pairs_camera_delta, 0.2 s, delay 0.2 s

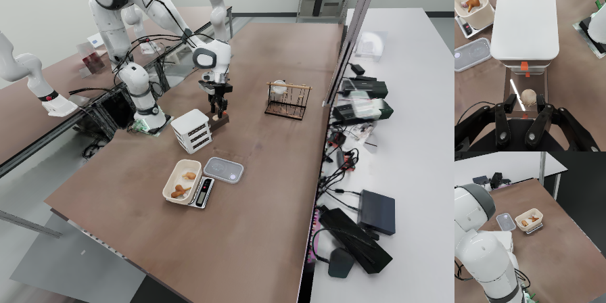R -63 -215 1040, -12 79 61, -62 -54 57, 47. Camera 744, -10 -64 -76

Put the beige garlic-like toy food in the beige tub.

position x=+3 y=+7 z=+14 rotation rx=+1.2 ry=-0.3 rz=+0.3 grip=+10
